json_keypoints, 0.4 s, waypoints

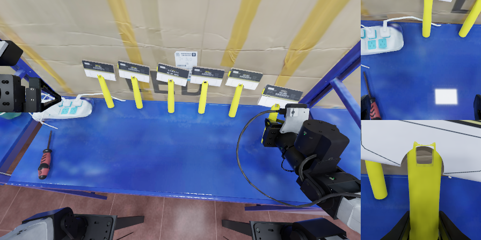R 320 -285 120, 90 -4 -43, -2 -100 5, 25. L 273 352 280, 56 0 -83, 0 -100 0, 96. Camera 55 1 550, 52 3 -85, 3 -100 -1
{"right": {"points": [211.7, -281.0, 172.1, 320.1, -262.9, 119.0, 319.3, -307.6, 121.0]}, "left": {"points": [205.5, 352.5, 378.9, 273.0, 294.3, 279.8, 273.2, 410.2, 279.7]}}

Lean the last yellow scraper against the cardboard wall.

{"right": {"points": [237.4, -297.1, 168.1, 355.7, -280.6, 144.6, 354.3, -322.0, 145.2]}, "left": {"points": [205.6, 352.5, 378.8, 273.0, 294.3, 279.6, 273.2, 410.1, 279.5]}}
